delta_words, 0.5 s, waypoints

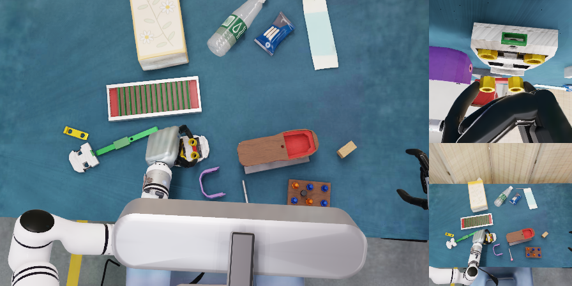R 413 910 109, -63 66 41, 6 -48 88, 83, tips -30 85 131, -40 151 140, -43 79 92, -54 79 74, -68 84 61. L -58 1069 188, 85 51 9, -18 11 98, 54, tips 34 86 126, 53 135 138, 49 78 87, 63 78 74, 72 83 55. Camera 1117, 0 98 19, 100 0 0

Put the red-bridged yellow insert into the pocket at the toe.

R right 0 tipaway 0 open 5t500501499i500499500 L right 5 down 5 away 7 ccw 1 tipright 1 close 21t500499500r500500500
